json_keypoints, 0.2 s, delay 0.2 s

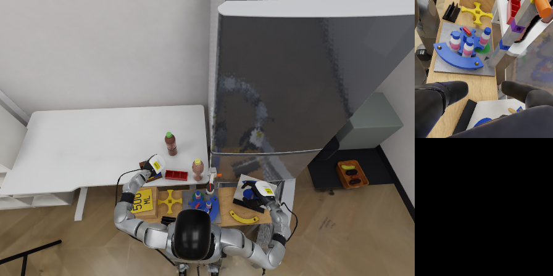R 262 -236 127, 13 74 -66, 96 7 27, 42, tips -19 94 191, -20 150 198, -18 100 111, -38 101 107, -57 105 101. L 406 264 71, 27 23 -93, 74 -67 5, 14, tips 10 106 187, 11 135 192, 12 102 112, 31 108 109, 50 113 101. Camera -126 -32 1278, 53 0 -85, 4 -100 2
{"right": {"points": [245.9, -324.3, 206.2, 232.1, -238.3, 118.1, 291.6, -233.7, 135.1], "thumb": [-18.6, 94.3, 190.6], "index": [-19.6, 149.8, 198.2], "middle": [-18.3, 100.5, 110.9], "ring": [-37.6, 101.5, 107.5], "little": [-56.8, 105.3, 101.4]}, "left": {"points": [373.2, 235.8, 183.4, 418.2, 252.3, 72.0, 393.2, 274.9, 70.4], "thumb": [9.7, 105.8, 186.7], "index": [11.5, 135.4, 191.5], "middle": [12.3, 102.1, 112.1], "ring": [31.4, 108.0, 109.2], "little": [49.6, 113.3, 101.2]}}

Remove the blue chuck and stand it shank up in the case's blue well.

{"right": {"points": [245.8, -324.2, 206.2, 228.4, -238.5, 116.9, 295.3, -233.3, 136.2], "thumb": [-18.6, 94.7, 190.4], "index": [-19.5, 149.1, 198.0]}, "left": {"points": [368.5, 230.1, 182.0, 403.3, 251.1, 68.7, 388.3, 264.4, 68.3], "thumb": [9.7, 105.1, 187.1], "index": [11.5, 135.5, 191.6]}}
